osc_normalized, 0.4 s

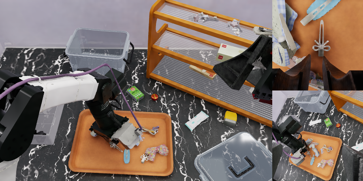R 261 -205 362, 88 43 -21, 28 -82 -49, 92. L 300 78 19, -19 -28 -94, -79 61 -3, 17. Camera -115 -3 734, 65 0 -76, 1 -100 0

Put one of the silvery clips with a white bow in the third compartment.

[0.000, 0.000, 0.000, 0.000, 0.000, 0.000, -1.00, -0.012, -0.007, -0.014, 0.034, -0.024, 0.000, 0.61]
